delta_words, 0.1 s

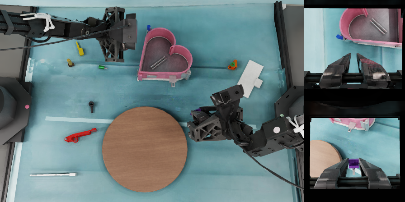R 162 738 182, -41 71 56, 89 19 41, 25. L -30 749 413, 60 74 30, -1 39 -92, 14. Camera 815, 4 96 27, 100 -4 0

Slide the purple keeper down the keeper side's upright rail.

R left 19 up 20 away 6 tipleft 11 close 25 L right 10 up 23 away 6 tipaway 9 tipright 7 open 1
